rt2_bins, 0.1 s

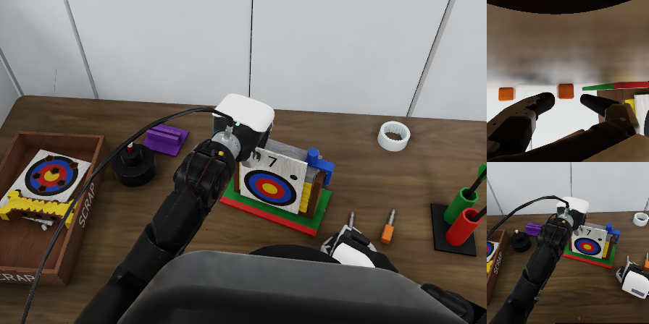R 424 -172 19, 89 -5 -45, 8 100 4, 29, tips -5 117 183, -5 165 178, -14 122 115, -33 124 111, -52 128 109. L 512 12 173, 16 -20 -97, 90 -37 23, 4, tips 9 133 173, 7 155 172, 17 123 114, 36 124 110, 55 128 108. Camera -3 21 815, 61 2 -79, 4 -100 0

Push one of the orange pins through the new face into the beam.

0 128 128 126 128 129 128 167 128 128 128 128 128 128 128 128 128 128 128 128 128 128 128 128 128 128 128 129 128 255 128 128 128 128 128 128 128 128 128 128 128 128 128 128 128
